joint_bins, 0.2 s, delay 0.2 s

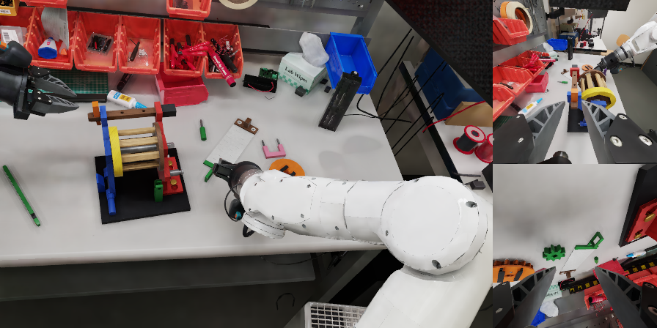R joints 50 -69 -71 -114 -5 18 16, 563 -135 69, 71 11 -70, 11 96 26, 61. L joints -32 -46 57 -48 -99 -3 -80, 565 220 225, 23 -83 -50, -96 -28 3, 26. Camera -15 -8 858, 60 -15 -79, 0 -98 18

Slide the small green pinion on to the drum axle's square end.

126 121 126 130 127 127 134 190 128 128 128 128 128 128 128 78
